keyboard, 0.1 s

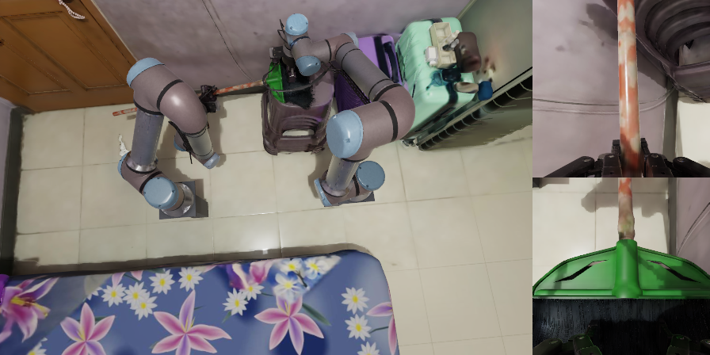R 100 1178 704, -1 100 0, -8 0 100, 61. L -242 1286 673, 27 59 76, 21 74 -64, 21. Camera 1824, 0 98 20, 100 0 0

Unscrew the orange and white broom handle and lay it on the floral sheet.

R> x1 L> k5 e1 l1 x21
